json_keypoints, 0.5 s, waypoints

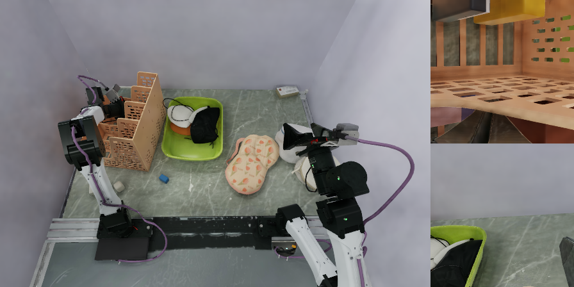R 191 -270 430, 97 13 20, 18 -96 -20, 90. L 500 324 84, 63 -54 -56, -9 -76 64, 0. Camera -188 1 957, 52 -4 -85, -2 -100 4
{"right": {"points": [74.2, -286.5, 405.6, 181.0, -217.4, 440.8, 200.3, -323.4, 418.7]}, "left": {"points": [423.9, 389.4, 151.0, 498.7, 316.7, 90.8, 500.6, 332.0, 78.0]}}

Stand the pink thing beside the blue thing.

{"right": {"points": [74.2, -286.5, 405.5, 180.9, -217.4, 440.9, 200.2, -323.4, 418.7]}, "left": {"points": [421.4, 388.0, 142.7, 494.3, 312.9, 83.3, 496.1, 327.8, 70.0]}}
